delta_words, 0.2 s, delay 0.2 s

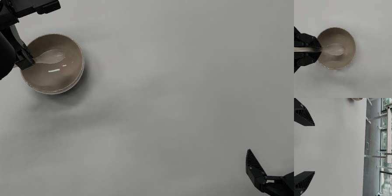R 263 756 146, -23 57 79, 96 -1 29, 108. L -261 734 316, 6 100 3, 43 0 -90, 12. Camera 863, 0 95 30, 100 0 0

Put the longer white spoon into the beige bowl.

L right 4 up 2 away 1 tipaway 0 close 12
